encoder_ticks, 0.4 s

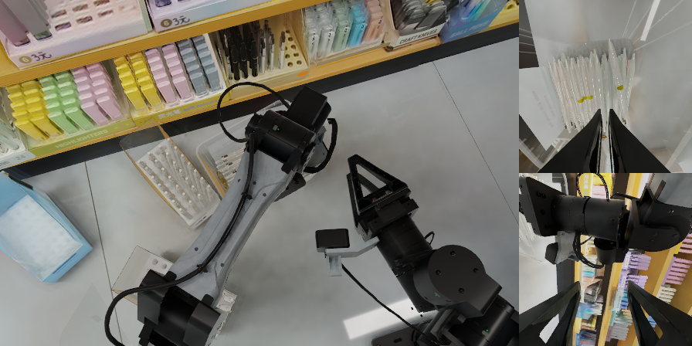R joints 30 34 22 6 21 -96, 275 -185 252, 98 15 -10, 8 16 98, 65. L joints -48 150 149 -84 -9 31, 365 -91 74, 18 3 -98, -96 -20 -18, 12. Camera 150 -3 792, 30 -10 -95, -30 -95 0
2389,2437,2301,2111,2286,954,65,1503,3752,3745,1090,1947,2397,12

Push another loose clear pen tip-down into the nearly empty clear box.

2389,2437,2301,2111,2287,954,65,1512,3727,3700,1142,1972,2386,12
